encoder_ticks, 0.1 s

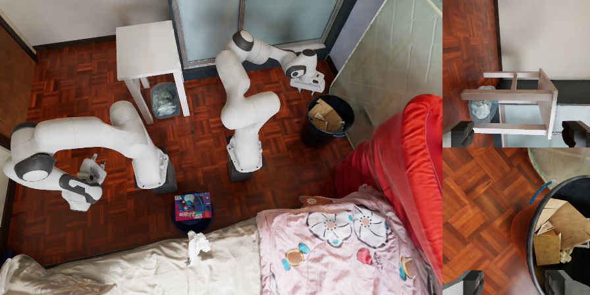R joints 13 83 -62 -113 82 131 -6, 309 -719 -41, -20 -20 -96, -63 -72 28, 53. L joints 105 61 2 -122 -57 93 138, 85 547 -70, 95 -31 -5, 5 -2 100, 77. Camera -542 -30 1188, 42 -7 -90, -18 -98 0
2197,2991,1345,762,2977,3544,1984,53,3240,2739,2066,658,1402,3111,3620,77

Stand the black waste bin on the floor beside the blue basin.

2165,2997,1345,779,2973,3545,2001,56,3240,2739,2066,658,1402,3111,3620,78
